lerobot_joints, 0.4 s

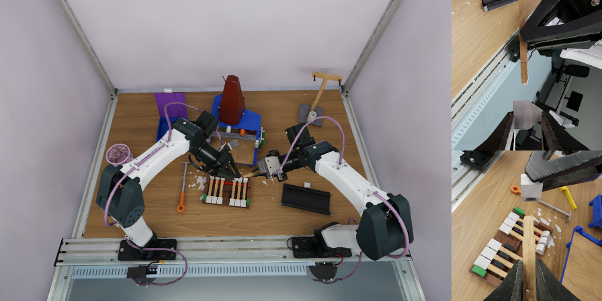R joints 21 76 54 -43 -55 -84, 209 -75 191, -8 85 -52, 90 28 33, 9. L joints -35 97 82 -66 60 -17, 188 -3 220, -43 -75 -50, -13 -49 86, 20. Camera -146 26 968, 50 0 -87, -1 -100 -1
{"right_j1.pos": 21.4, "right_j2.pos": 76.4, "right_j3.pos": 54.2, "right_j4.pos": -43.3, "right_j5.pos": -55.1, "right_j6.pos": -83.7, "right_grip.pos": 10, "left_j1.pos": -34.8, "left_j2.pos": 97.3, "left_j3.pos": 82.1, "left_j4.pos": -66.1, "left_j5.pos": 59.6, "left_j6.pos": -17.4, "left_grip.pos": 22}

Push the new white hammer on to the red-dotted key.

{"right_j1.pos": 21.4, "right_j2.pos": 76.4, "right_j3.pos": 54.2, "right_j4.pos": -43.3, "right_j5.pos": -55.1, "right_j6.pos": -83.7, "right_grip.pos": 0, "left_j1.pos": -36.6, "left_j2.pos": 98.2, "left_j3.pos": 83.2, "left_j4.pos": -64.2, "left_j5.pos": 57.5, "left_j6.pos": -21.1, "left_grip.pos": 0}
